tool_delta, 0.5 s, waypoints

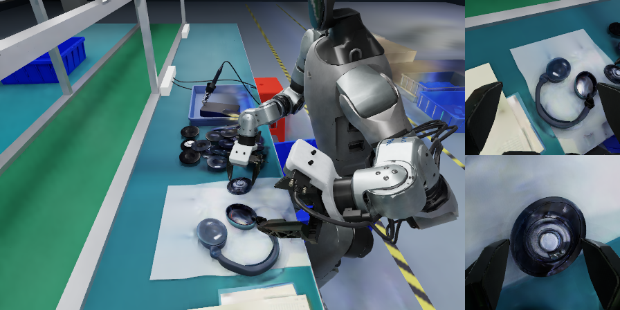R 30 530 619, -11 94 -32, -96 -1 29, 60. L 66 321 315, -74 54 40, 40 -12 91, 82. Camera 555, 1 58 81, 100 -1 0

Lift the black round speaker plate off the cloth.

R496502507501500500489 L498525524478505493500
